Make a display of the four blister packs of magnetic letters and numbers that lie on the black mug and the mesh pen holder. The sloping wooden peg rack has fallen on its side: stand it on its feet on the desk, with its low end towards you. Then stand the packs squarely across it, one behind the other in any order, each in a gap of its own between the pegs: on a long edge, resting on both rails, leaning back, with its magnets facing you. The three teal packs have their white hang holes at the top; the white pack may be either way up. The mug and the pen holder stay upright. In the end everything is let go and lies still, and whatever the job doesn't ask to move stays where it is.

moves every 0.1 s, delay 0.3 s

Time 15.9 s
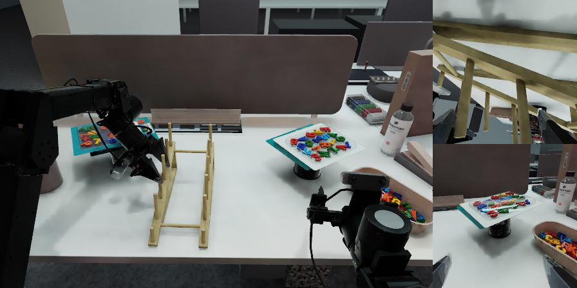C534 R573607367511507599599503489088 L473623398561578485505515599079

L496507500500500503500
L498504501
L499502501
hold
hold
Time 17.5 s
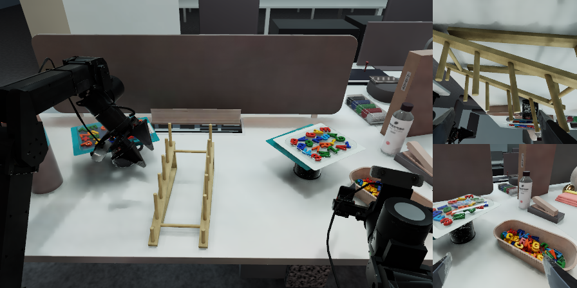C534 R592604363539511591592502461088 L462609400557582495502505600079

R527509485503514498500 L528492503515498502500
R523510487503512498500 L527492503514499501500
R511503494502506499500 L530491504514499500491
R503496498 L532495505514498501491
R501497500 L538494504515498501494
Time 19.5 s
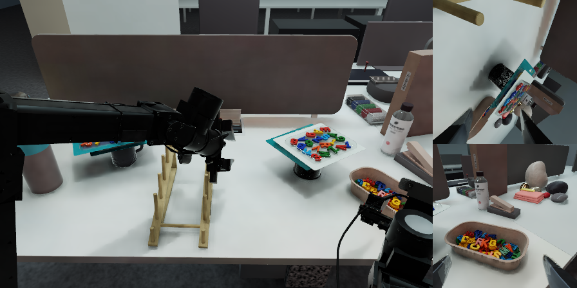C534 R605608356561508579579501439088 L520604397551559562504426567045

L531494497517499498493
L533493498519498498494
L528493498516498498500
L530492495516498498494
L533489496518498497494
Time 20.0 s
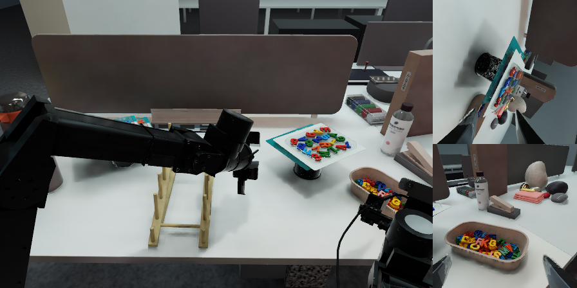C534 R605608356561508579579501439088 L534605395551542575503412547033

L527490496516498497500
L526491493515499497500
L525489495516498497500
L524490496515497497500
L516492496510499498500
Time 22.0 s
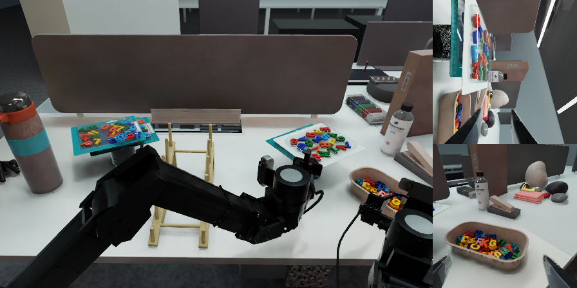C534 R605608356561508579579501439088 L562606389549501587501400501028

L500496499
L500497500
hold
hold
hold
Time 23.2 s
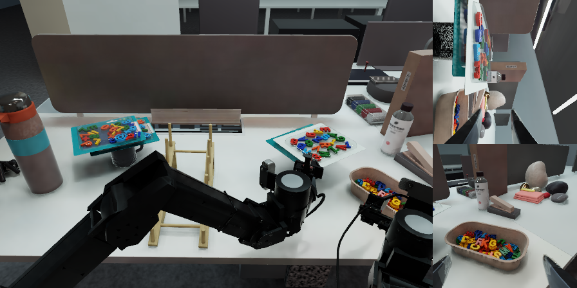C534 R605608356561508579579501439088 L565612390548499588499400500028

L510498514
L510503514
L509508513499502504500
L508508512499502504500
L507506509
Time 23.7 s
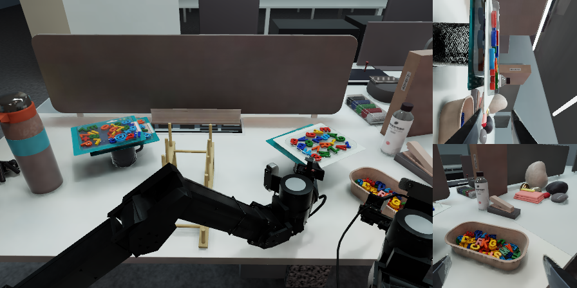C534 R605608356561508579579501439088 L569615398548498588498400499028

L506506507
L504507503
L503506501
L502504500500501501472
L501504500500501501472
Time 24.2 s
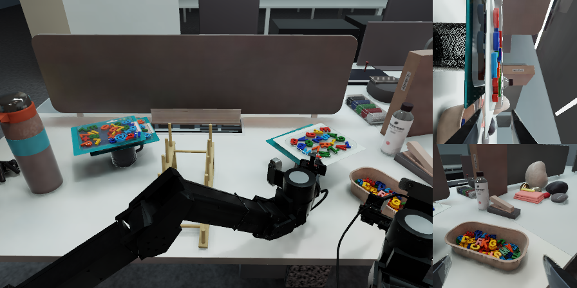C534 R605608356561508579579501439088 L571616402548499587499400499028

L501504500500501501486
L501503500
hold
hold
L500495500
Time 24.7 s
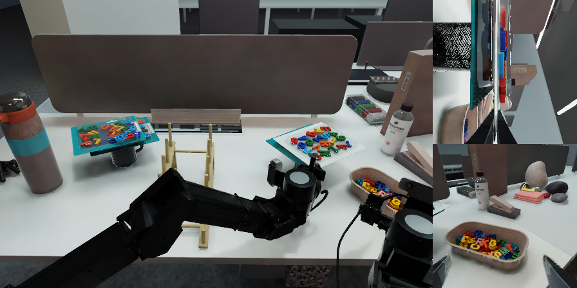C534 R605608356561508579579501439088 L571617402549500587500400500003

L500492500
L500481500
L500470500
L500461500
L500455500
L500468499
L500483499
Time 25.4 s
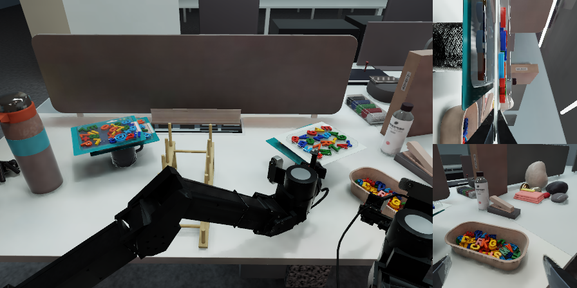C534 R605608356561508579579501439088 L571612402549501587502400500003

L500493499
L500494499
L500493499
L500493499
L500493499
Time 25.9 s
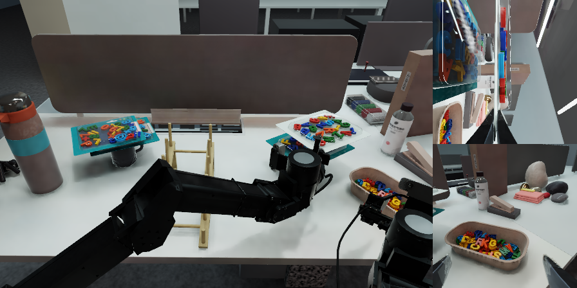C534 R605608356561508579579501439088 L571605402549500587501400500003

L500494499
L500495499
L500496500
hold
hold
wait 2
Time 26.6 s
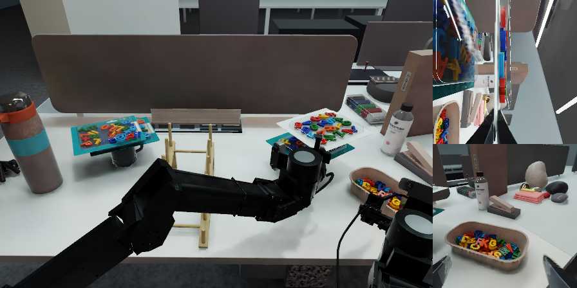C534 R605608356561508579579501439088 L572604402550499587500400499003

R492490509500494504500 L487490509503505500498
R485481518500488509500 L475481518506511501498
R482479522500485511500 L468473522509514499498
R483484520499486511500 L466472522510513498498
R484488518498488510500 L471478515509513498498
R485488517498489509500 L476483507508515499498
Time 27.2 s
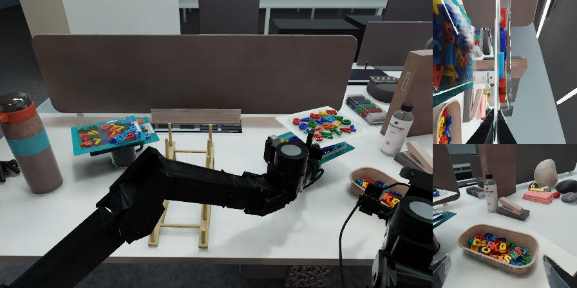C534 R602601361551512585585508448088 L564599407558497581501400495003

R485488517498488509500 L473483507508515499498
R485487517499488509500 L471481508509514499498
R484486518499488509500 L468481509509513498498
R485486518499489509500 L468482507509513499498
R485486518498488509500 L468483505509514499498
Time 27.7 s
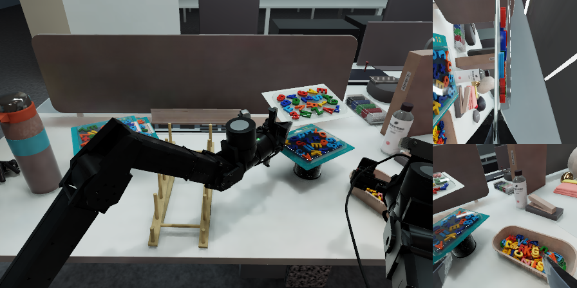C534 R595593369532519593591520464088 L550590414573488567498401484003

R490493511498492506500 L481489501506510499498
R489493510499492506491 L480490501506510499498
R488491513498491508491 L476490501506511499498
R486485517499489509494 L467487503507513499498
R489492511499492506500 L475489505505507498498
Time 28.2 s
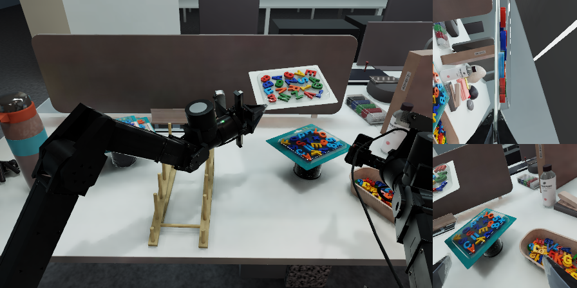C534 R590587376516523596593530477085 L537582417583480553493404475003

R489493510498492506494 L477491502505508499498
R487489513498491507494 L474493500505511500498
R485485516499488508500 L466490502507513500498
R489493510499492506500 L473492505505507499498
R489492510498492506494 L476492502505508499498
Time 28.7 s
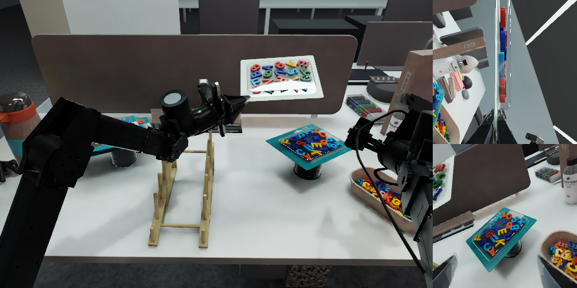C534 R585580383500524597591540490074 L524577419590475536487406468003

R488489513498491507494 L474493500505511500498
R485485516499488509500 L466493503506512501498
R489492509499492506500 L474500507503506500498
R489492509498492506493 L477502505502507501498
R487488512498490507493 L474500503503509502498
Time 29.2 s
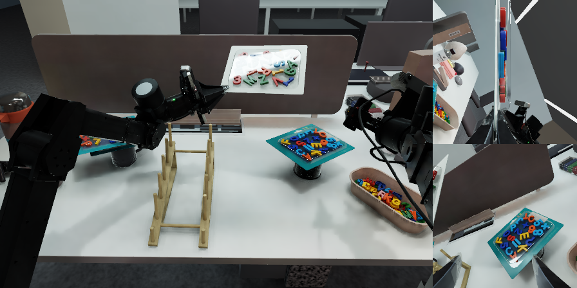C534 R581574390484524596587550502068 L509570421594471520481411459003

R484485515498488509500 L465496504504510503498
R488492509498492506500 L473499507502506501498
R487489512498490508494 L490504504498503500498
R484483518498486510494 L502508502496501500498
R486486514498488508500 L503508503496500500498
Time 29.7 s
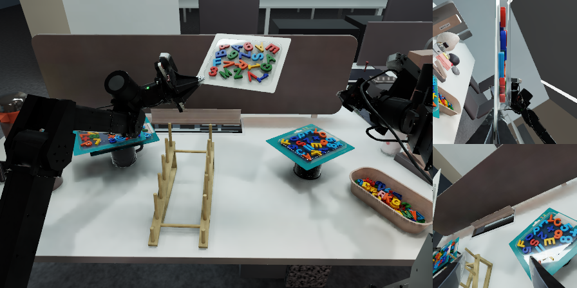C534 R576568396469522592580558513061 L494566423596472506478414453003

R484486513498488508493 L500507505496499500498
R482481517498486510494 L500507505496499500498
R485486512498489508500 L500507505496499499498
R485485512497488509494 L499505505
R483479516498486510494 L499503504
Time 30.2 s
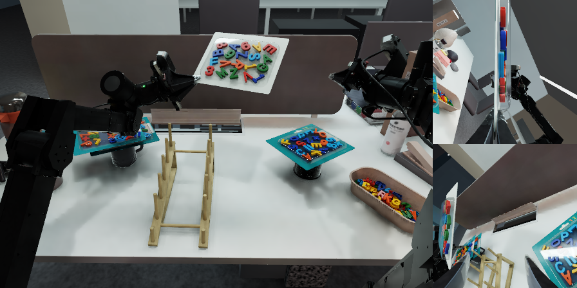C534 R570559405450518584568568526050 L496567421596473504477414455003

R486486512498488508500 L499502503
R486485512497488508493
R483478516497485509493
R486485512498488508500
R487489509497489508493
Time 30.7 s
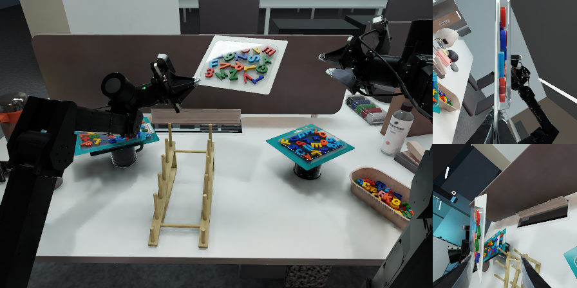C534 R565551412434512574554577535042 L496568422596472505477413457003

R487484511497489507494
R486482512498488507500
R491491506498492504500
R493493504498494503494
R493491504498494503494
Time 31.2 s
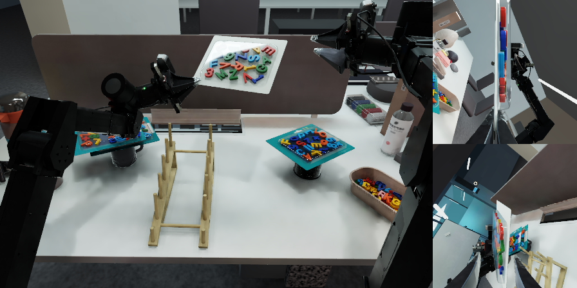C534 R559543420420505560537583541032 L495568423596472506477413457003

R492492504497493504500
R493495504497494503500
R494495503498495502500
R494495503499496502500
R495496503498496503500
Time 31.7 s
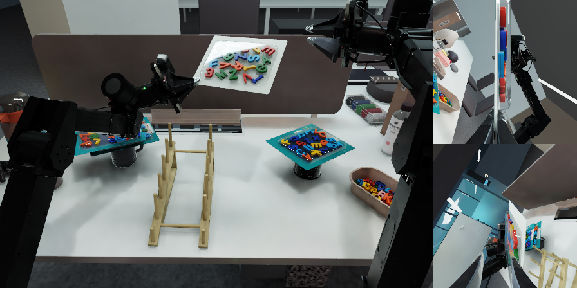C534 R556539423415502553528586543027 L495568423596472506477413457003

R495495503498496502500
R496496502499497501500
R497499500
R498501499
hold
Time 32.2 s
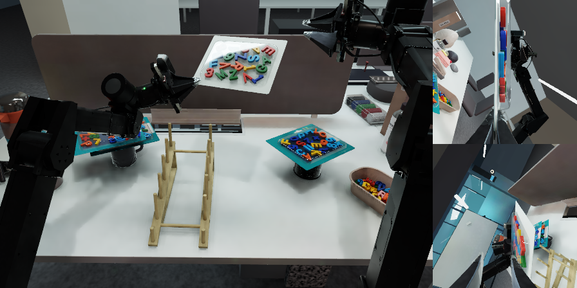C534 R555536424413500549524587544027 L495568423596472506477413457003

hold
hold
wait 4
R500513507
R501525515500500501500
R500530520
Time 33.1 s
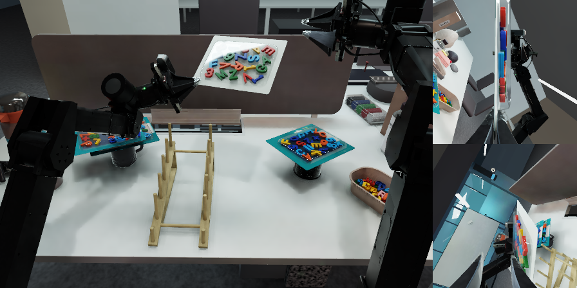C534 R555536424412500548524587543027 L495568423596472506477413457003

R498528521501500501500
R498516514
R493504509
R489497507
R486497508
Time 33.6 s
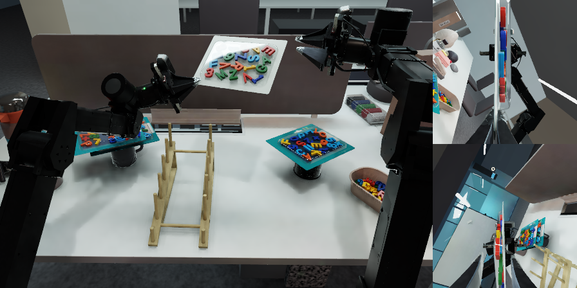C534 R553549431411500546521588542027 L495568423596472506477413457003

R488499509
R492500508
R494500507
R495500506
R495500507
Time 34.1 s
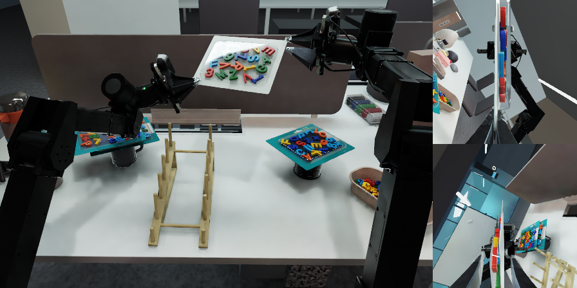C534 R547548433411499546521588543027 L495568423596472506477413457003

R496500506
R497500505
R497500505
R498500505
R499500504
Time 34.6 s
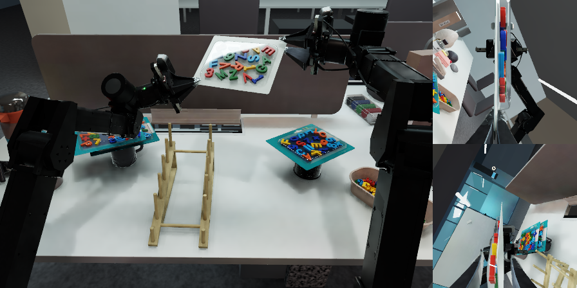C534 R545548435411499546522588543027 L495568423596472506477413457003

R501499503501502500473
R501499503501502500473
R501499502501502500487
R501499502
R501499502
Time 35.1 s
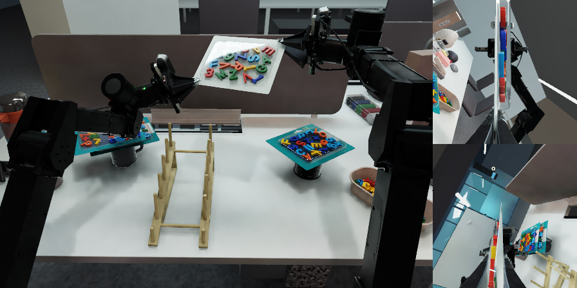C534 R544548435412499547522588543002 L495568423596471506477413457003

hold
hold
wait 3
L501501500500500501520
L501501499500500501520
L500500499501500501514
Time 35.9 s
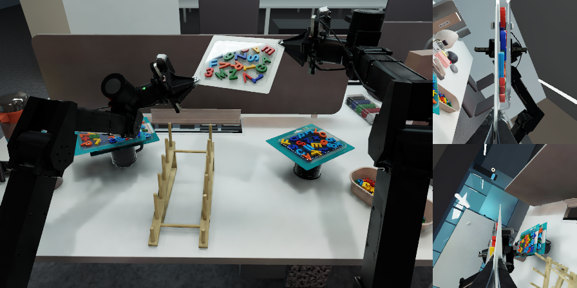C534 R544548436412499548523587543002 L495568423596471506477413457005

R499500497 L500499499
R498500497 L500499498
R498500497 L500499498
R499500498 L500499499
L486503498
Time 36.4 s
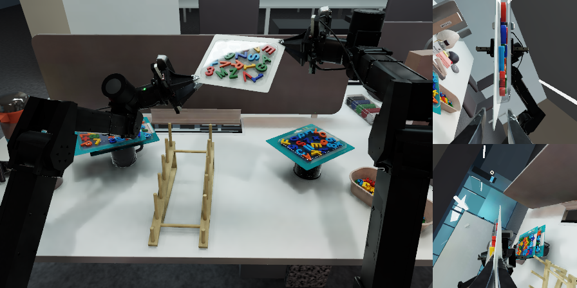C534 R544548436413499549523587543002 L495568423596472506477413457021

L471507497
L471506498
R492501501504497499498 L479491491501500499500
R484503503508495498498 L488478482502500499500
R479504505511493497498 L489471478504499499500
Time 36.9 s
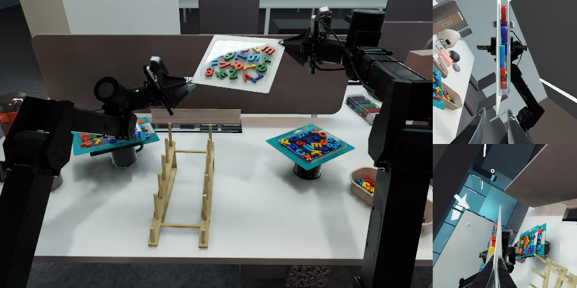C534 R544548436412499548523587543002 L487569423596472507478413455021

R478505506513493496498 L489470477504497499500
R478504506515494496498 L490473478503496499500
R477503505515494496498 L492473478503496498500
R477504505515494496498 L492472478503496497500
R478505505515494497498 L491473478503496497500
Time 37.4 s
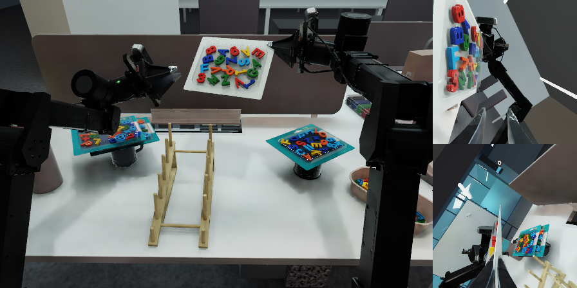C534 R536550438408496539521579557002 L483557412596471507478416451021

R478506505515494497498 L491474478503495497500
R473507505517493497498 L494484488501496498500
R469508504519492496498 L497495499
R466511503521491497498 L499503505
R466513503522491497498 L499503505
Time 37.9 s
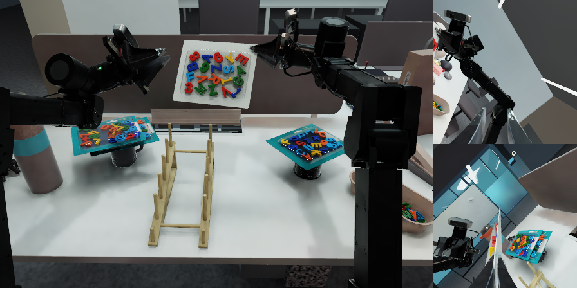C534 R525553440404494527517564575002 L479544400594468509478421443021

R468518503521491498498 L499503505
R469522501520491498498 L499502504
R481515501513495499498 L500502504
R491520501504499500498 L500502503
R498527502499501501498 L500502502
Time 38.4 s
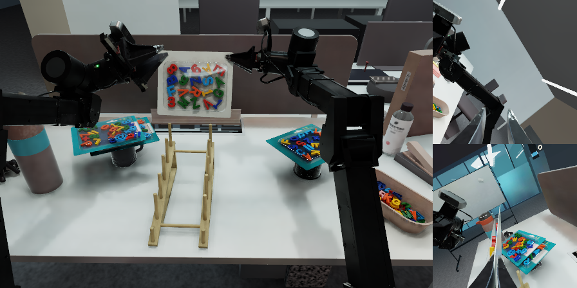C534 R509561440401492509505538592002 L479544401594468510479420444021

R499523503
R500520502497501501498
R500524502495501501498
R500519503496501501498
R500517503497501501498
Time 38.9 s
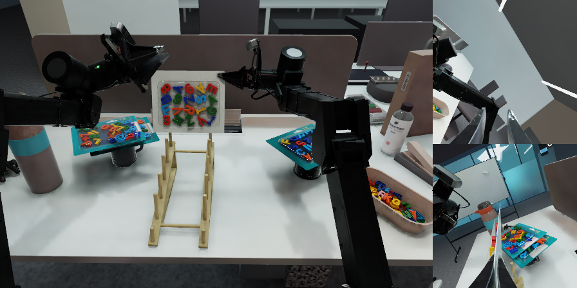C534 R506572440400492506503537593002 L479545402594467511479419445021

R500518503497502500498
R500515503497502500498
R500514503498502500498
R500512502499502501498
R500513501
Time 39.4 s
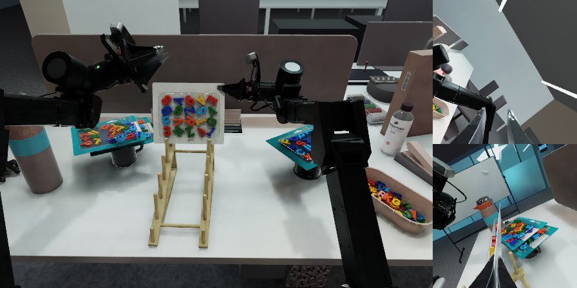C534 R506581439400493506502543590002 L479545402594467511479419445021

R500510502
R500508502
R500508502
R500509501
R500508501
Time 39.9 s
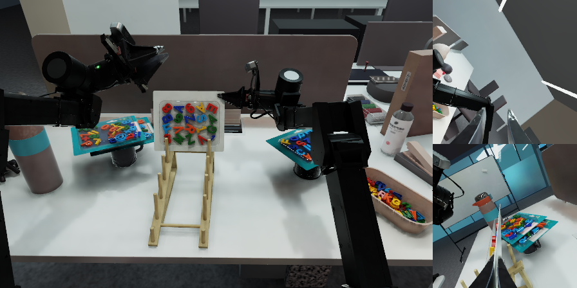C534 R506585438400493506502544590002 L479545402594467511479419445021

R500506501
R500502502500502501515
R500500503500502501515
R500499504500502500511
R500500503
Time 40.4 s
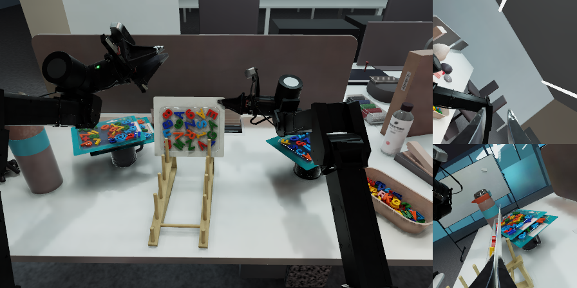C534 R506589437400493506502544590005 L479545402594467511479419445021

R500500503
R500499502
R500498502
hold
hold
